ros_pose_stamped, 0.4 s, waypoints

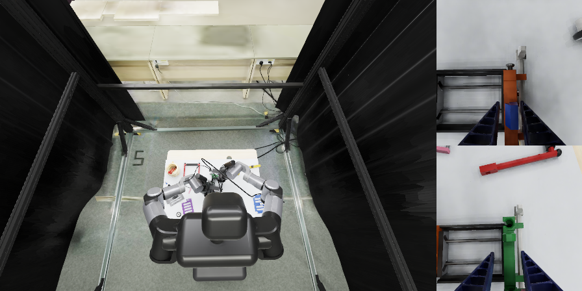R 395 -10 83, 9 48 -87, 98 -20 -1, 34. L 271 15 64, -9 -49 -87, -98 19 0, 27. Camera 40 -1 1440, 42 -1 -91, -2 -100 1
right_pose: {position: {x: 0.3946, y: -0.0104, z: 0.0831}, orientation: {x: -0.750, y: -0.611, z: -0.194, w: 0.163}}
right_gripper: {position: 0.0341}
left_pose: {position: {x: 0.2714, y: 0.0146, z: 0.0645}, orientation: {x: 0.614, y: -0.746, z: 0.166, w: 0.198}}
left_gripper: {position: 0.0272}

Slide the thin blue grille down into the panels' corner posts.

right_pose: {position: {x: 0.3783, y: -0.0522, z: 0.1667}, orientation: {x: -0.748, y: -0.619, z: -0.187, w: 0.151}}
right_gripper: {position: 0.0267}
left_gripper: {position: 0.0275}
